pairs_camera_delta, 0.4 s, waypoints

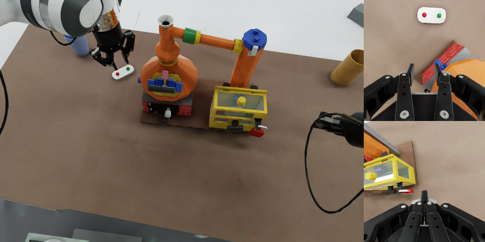R 350 9 596, -15 -7 99, 92 37 16, 0. L -196 -185 742, 1 42 91, 80 -55 24, 39. Camera 763, 1 -46 -89

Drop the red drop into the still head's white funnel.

R: position x=+0 y=+0 z=+0 | L: position x=-50 y=-22 z=+122 rotation rx=-2.6 ry=-6.5 rz=-10.3 grip=+1
